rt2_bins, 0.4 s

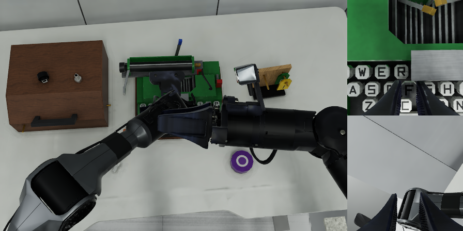R 212 -23 448, 17 98 -6, 50 -14 -86, 20. L 384 -34 72, 39 -1 -92, -3 -100 0, 14. Camera 23 -17 946, 37 -2 -93, -7 -100 0

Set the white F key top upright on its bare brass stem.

0 128 128 128 128 128 128 202 128 128 128 128 128 128 255
